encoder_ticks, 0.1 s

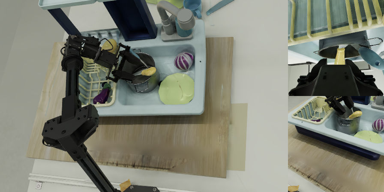R joints 21 29 -11 -42 102 -51, 350 25 125, -16 -77 -62, 97 -25 6, 33. Camera -2 -252 814, 35 30 -88, 11 -95 -28
2292,2378,1921,1571,3212,1472,33

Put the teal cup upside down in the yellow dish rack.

2245,2243,1981,1640,3183,1420,39
